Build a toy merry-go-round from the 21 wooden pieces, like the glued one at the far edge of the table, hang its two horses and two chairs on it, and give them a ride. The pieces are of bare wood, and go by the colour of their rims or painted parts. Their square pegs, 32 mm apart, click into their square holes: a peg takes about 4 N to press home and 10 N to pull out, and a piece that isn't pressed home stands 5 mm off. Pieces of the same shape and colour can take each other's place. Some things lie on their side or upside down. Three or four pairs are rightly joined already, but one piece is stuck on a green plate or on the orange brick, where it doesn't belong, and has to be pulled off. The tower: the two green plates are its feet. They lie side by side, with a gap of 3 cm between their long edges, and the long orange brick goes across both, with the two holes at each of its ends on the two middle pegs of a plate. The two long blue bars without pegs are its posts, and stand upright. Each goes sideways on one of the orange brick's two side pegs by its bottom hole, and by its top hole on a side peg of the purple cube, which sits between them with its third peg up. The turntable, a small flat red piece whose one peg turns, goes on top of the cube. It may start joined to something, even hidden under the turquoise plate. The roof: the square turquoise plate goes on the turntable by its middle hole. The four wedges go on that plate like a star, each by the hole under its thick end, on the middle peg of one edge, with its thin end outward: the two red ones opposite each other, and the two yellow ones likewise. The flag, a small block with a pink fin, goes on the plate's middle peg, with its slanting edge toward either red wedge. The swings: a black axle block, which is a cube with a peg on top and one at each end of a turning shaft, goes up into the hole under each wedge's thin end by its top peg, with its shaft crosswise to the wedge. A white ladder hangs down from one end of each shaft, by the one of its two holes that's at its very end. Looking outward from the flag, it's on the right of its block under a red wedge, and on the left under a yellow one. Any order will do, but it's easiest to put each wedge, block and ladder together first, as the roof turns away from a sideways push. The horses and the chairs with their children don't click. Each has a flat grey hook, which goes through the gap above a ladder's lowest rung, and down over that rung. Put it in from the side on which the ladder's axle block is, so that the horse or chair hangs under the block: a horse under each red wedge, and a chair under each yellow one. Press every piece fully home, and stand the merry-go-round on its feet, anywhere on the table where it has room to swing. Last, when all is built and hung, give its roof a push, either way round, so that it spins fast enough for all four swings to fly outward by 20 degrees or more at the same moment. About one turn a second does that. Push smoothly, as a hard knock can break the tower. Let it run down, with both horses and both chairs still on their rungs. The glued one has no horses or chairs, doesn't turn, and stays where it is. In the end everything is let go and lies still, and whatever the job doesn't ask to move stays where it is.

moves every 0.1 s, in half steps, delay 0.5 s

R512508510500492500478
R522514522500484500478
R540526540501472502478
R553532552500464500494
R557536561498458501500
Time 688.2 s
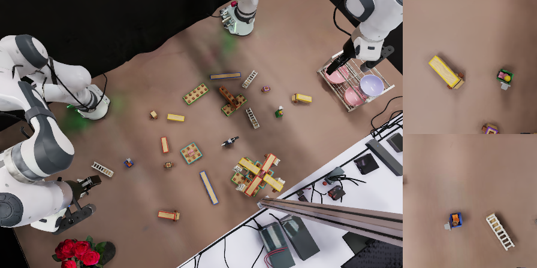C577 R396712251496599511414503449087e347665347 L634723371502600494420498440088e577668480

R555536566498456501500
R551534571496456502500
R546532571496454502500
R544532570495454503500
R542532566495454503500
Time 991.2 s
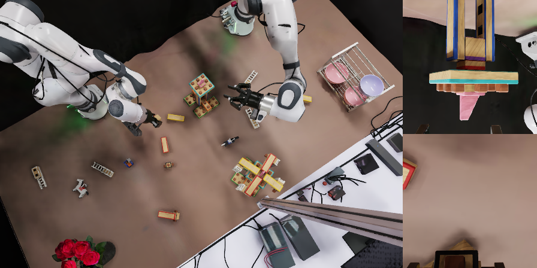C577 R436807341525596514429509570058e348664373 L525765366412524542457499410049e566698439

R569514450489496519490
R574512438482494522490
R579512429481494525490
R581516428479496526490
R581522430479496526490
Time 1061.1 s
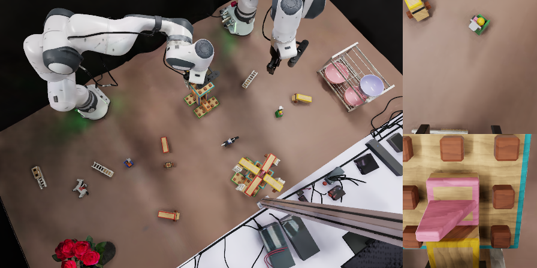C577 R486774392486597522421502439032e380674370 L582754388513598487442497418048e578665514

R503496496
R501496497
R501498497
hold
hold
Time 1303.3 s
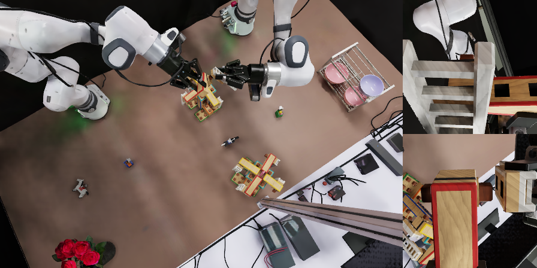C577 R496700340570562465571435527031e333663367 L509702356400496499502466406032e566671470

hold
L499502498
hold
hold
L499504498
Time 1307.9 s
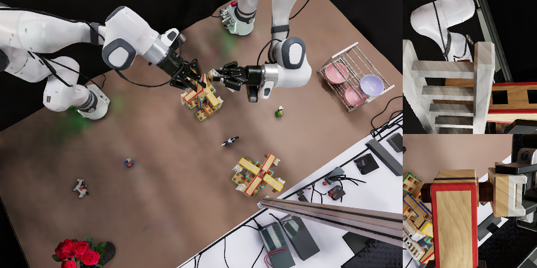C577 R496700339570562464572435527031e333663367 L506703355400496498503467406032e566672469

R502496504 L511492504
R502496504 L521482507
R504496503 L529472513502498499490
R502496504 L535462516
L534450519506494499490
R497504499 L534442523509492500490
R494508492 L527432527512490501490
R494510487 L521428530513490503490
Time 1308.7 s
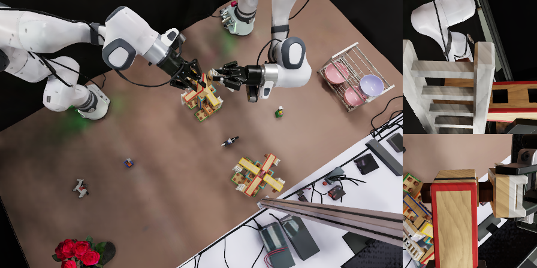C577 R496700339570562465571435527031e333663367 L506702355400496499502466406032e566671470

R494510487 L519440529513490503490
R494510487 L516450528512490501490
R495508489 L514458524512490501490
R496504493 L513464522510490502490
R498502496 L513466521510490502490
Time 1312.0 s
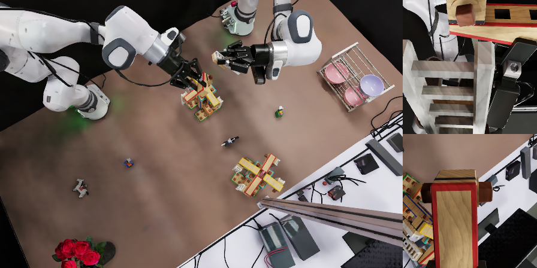C577 R496700340570562465571435527031e333663367 L509684361401494490511475404032e565666485

L498500505
L498502505
L499502503
hold
hold
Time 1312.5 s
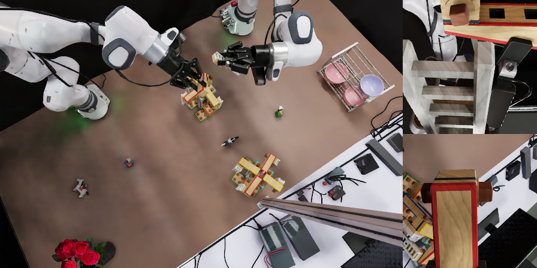C577 R496700340570562465571435527031e333663367 L509683360401494490511475404032e565666484

L502510499501498502490
L504518498504496503490
L509530496509492504490
L513540494513488507490
L517544489515484508490
L518544487518480509490
L517542485518478509490
L513542487518476509490
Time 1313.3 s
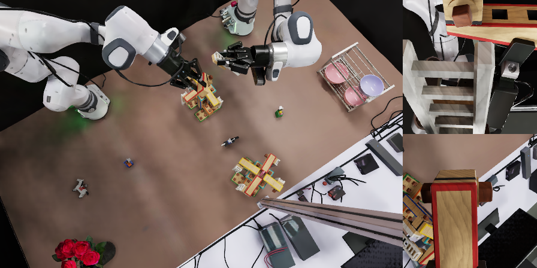C577 R496700340570562465571435527031e333663367 L509684360401494490511475404032e565666484

L507538487517478507490
L501534493515480508490
L496522497512484505490
L488514499509486504490
L487508500505488502490
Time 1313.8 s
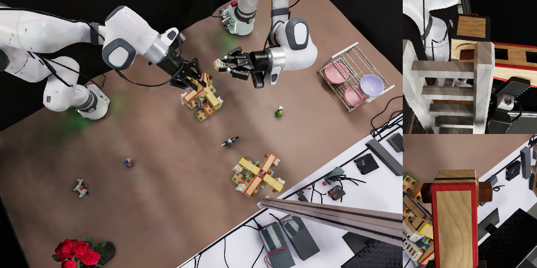C577 R496700340570562465571435527031e333663367 L511693358402492484517484403032e565666483

L485504501504490503490
L485504501503492501490
L485504501501492502490
L487504497501492502490
L487506497501490502490
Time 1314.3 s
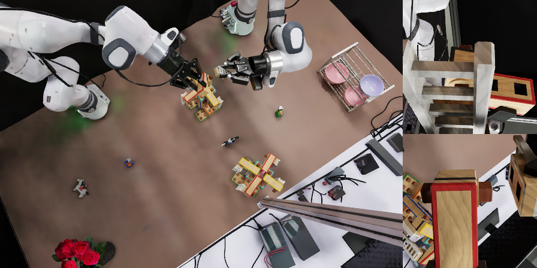C577 R496700340570562465571435527031e333663367 L512700356403491477523491403032e565666483

L489506496501490502490
L492506497501492502490
L495504498500492500490
L496502497500492500490
L496502497498492501490
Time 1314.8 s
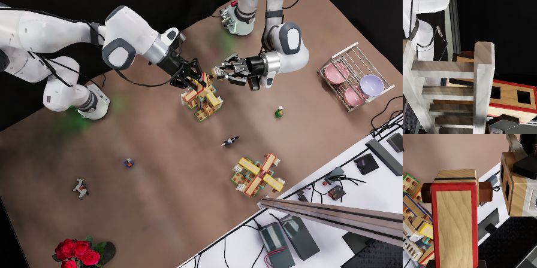C577 R496700340570562465571435527031e333663367 L509701356403491477524493403032e564666483

L496502497498492501490
L496500500501494502490
L497498504
L498496505
L501494506
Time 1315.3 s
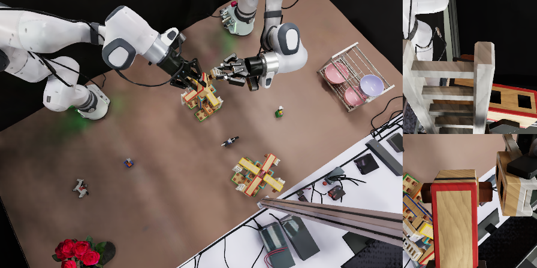C577 R496700340570562465571435527031e333663367 L509702356403491476524493403032e564666483

L500494504
L501498502
hold
hold
hold
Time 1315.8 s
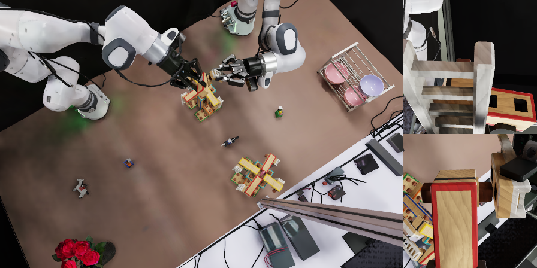C577 R496700340570562465571435527031e333663367 L508702355404490474527493404032e564666484

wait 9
L498502496499500498490
L498502496
L498500496
L496500496
L496502496
L496502496
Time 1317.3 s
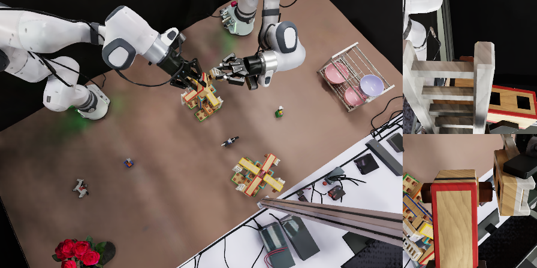C577 R496700340570562465571435527031e333663367 L508702356404490473528493404032e564665485

L494502496
L494502496
L494502496
L496500496
L496500497
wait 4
L500502500
L498504501
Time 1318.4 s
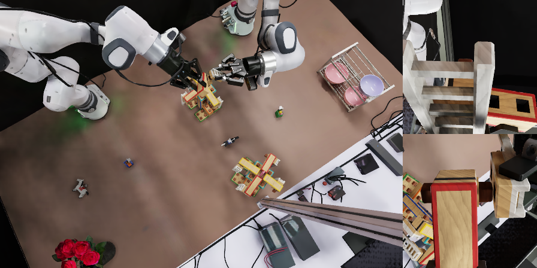C577 R496700340570562465571435527031e333663367 L507702355404491473528493404032e563665485

L497504499
L497506499
L497504499
L495504498
L497504499
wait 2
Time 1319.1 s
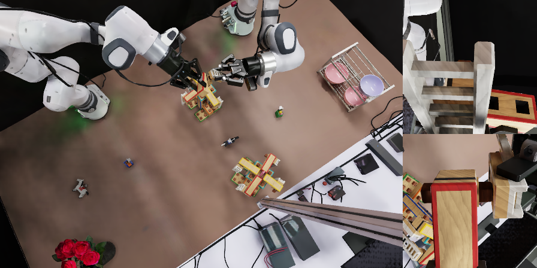C577 R496700340570562465571435527031e333663367 L507703355404491473528493404032e563666485

hold
hold
L497502499
L493504499498502501490
R503498501503502496490 L489506496
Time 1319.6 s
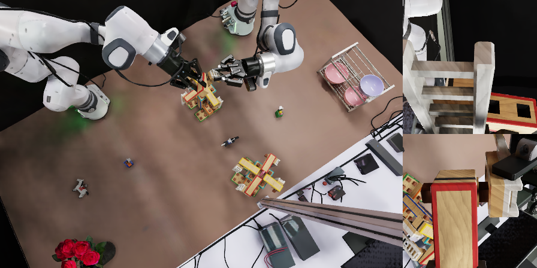C577 R496700340570562465571435527031e333663367 L506703355404491473527492404032e563666484

R505496502505504493490 L487510496
R511490504506504490490 L484512495
R517484507507504487490 L479514493
R521476510507504487490 L474516493
R526472512507504487490 L472518494
R524470513505502488490 L472518494
R525470514505502488490 L471518496
R526470516505500488490 L471518496
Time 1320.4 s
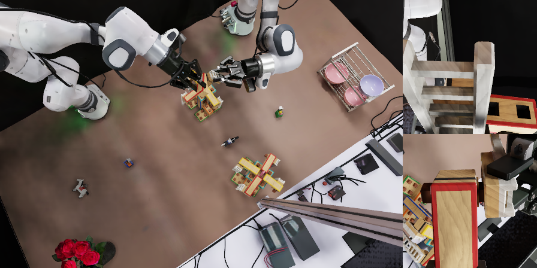C577 R496700339570562465571434524031e333663367 L506704354404491473527492404032e563666483

R526470516505500488490 L472518498
R526470516504500489490 L472518498
R526470516504500489490 L472518498
R521476514499498494490 L478512500
R515480513496496497490 L483508502
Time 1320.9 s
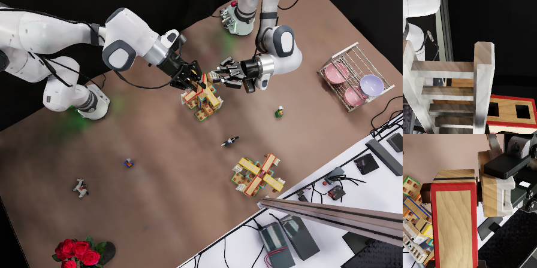C577 R496701339570562464571433522031e333663367 L506705353404490473528492404032e563666483

R510484511493494499490 L487504504
R507488510492492502490 L491500504
R504490509492492502490 L495496507
R502492508494494501490 L500492509
R499494507496494500490 L503490510
R499496507496496500490 L503490510
R499496507496496500490 L503490510
R502496508496496500490 L503492510
R502496508 L503492510
R502498508 L503494510
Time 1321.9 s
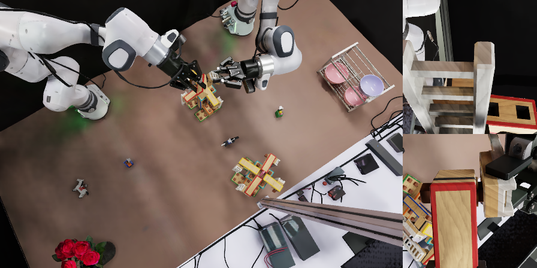C577 R496701339570562464571434524031e333663367 L506705353404490473528492404032e563666482

R502498508 L501494511
R502500508 L501494511
R501500506 L503496510
R500502504 L502496508
L502498504
hold
R499504498
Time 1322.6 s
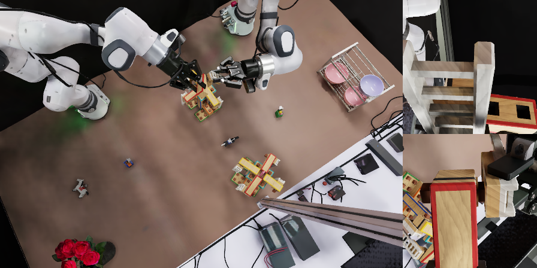C577 R496700339570561464571434526031e333663367 L506704353404490473527491404032e563666483

R499504498
R500502500 L497502499
R502500499 L493506499
R508494503504502496490 L489510496
R513488504509506491490 L483514493497500499490
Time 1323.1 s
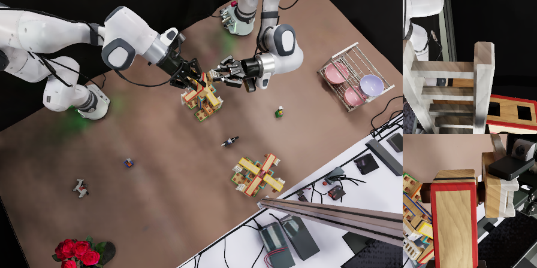C577 R496699340571561464570434527031e333663367 L506704354404491475526491404032e563666483

R521482505511506490490 L475520490
R527476509513508487490 L469526487
R530472510512506487490 L466528486
R531470509510506488490 L463532485
R530472507507504492490 L467530483495500498490
R530472507507504492490 L465530484
R530472507509504491490 L465530484495500498490
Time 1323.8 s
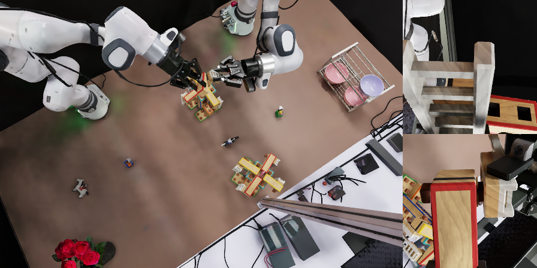C577 R496700340571561464570434526031e333663367 L506704355404491475526492404032e563666483

R530472507509504491490 L465530484494500496490
R522480504504502496490 L473522487495500498490
R517486503502500499490 L481518489497500499490
R512490501498498501490 L484512490
R508494498497498504490 L489510492500498500490
R503498496496496504490 L495506494
R500500496 L497500495
R497502495 L503496496
R496504493 L505494497
